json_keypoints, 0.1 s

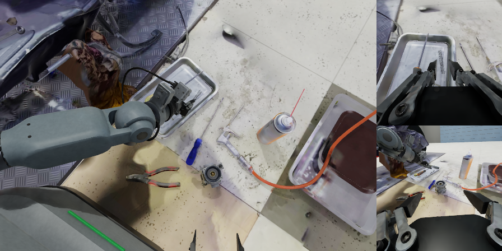R 172 -246 179, 82 39 -42, 43 -90 0, 101. L 499 12 63, 70 -14 -71, -19 -98 1, 28. Camera 220 -132 750, 26 14 -96, 50 -87 1
{"right": {"points": [73.4, -293.2, 229.2, 145.7, -191.6, 178.9, 197.6, -301.3, 178.3]}, "left": {"points": [415.6, 28.5, 147.6, 494.5, -11.7, 63.1, 503.6, 35.3, 62.8]}}

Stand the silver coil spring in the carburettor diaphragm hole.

{"right": {"points": [73.5, -293.4, 229.3, 145.6, -191.7, 178.8, 197.7, -301.4, 178.3]}, "left": {"points": [417.3, 29.8, 148.3, 496.2, -9.7, 63.7, 505.5, 36.3, 63.9]}}
